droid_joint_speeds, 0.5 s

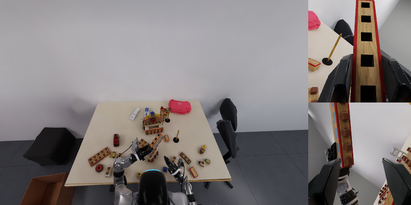R joints 7 -26 -4 -26 98 29 35, 233 -83 170, 64 62 47, 56 4 -83, 50. L joints -41 22 18 -32 -108 70 26, 268 17 252, 52 -85 6, -75 -43 50, 32. Camera -61 -8 1004, 70 1 -72, 2 -100 1

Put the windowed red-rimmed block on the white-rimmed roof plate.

[-0.36, 0.35, 0.08, 0.64, -0.10, 0.04, 0.24, 0.39, 0.37, -0.36, -0.27, 0.16, 0.33, -0.16, -0.29, 1.00]
